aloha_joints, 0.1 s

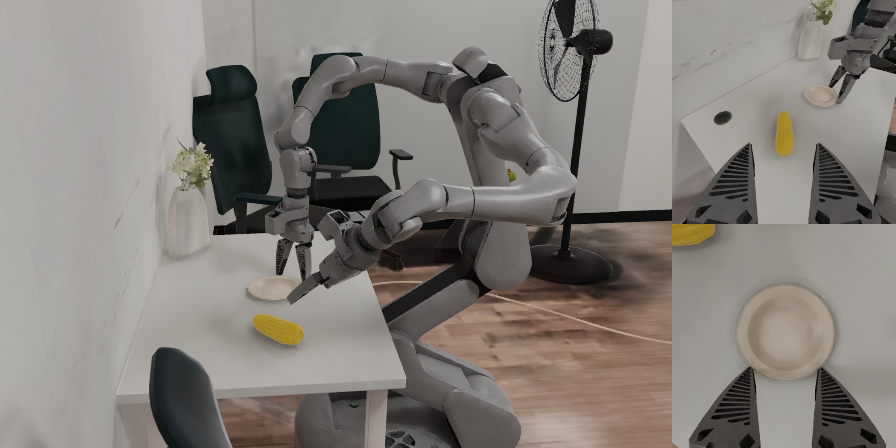R joints 32 -8 -129 -79 144 -49 -26, 479 0 19, 6 4 -100, 63 -77 0, 99. L joints 108 70 -42 -102 -35 30 -64, 460 385 161, 45 -55 -71, -78 -63 0, 99. Camera 566 1778 829, -11 -93 -34, -99 12 0
[1.883, 1.220, -0.724, -1.778, -0.612, 0.520, -1.124, 0.82, 0.562, -0.137, -2.247, -1.373, 2.507, -0.850, -0.459, 0.82]

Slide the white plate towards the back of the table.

[1.883, 1.220, -0.724, -1.778, -0.612, 0.520, -1.124, 0.83, 0.555, -0.119, -2.242, -1.341, 2.503, -0.867, -0.444, 0.83]
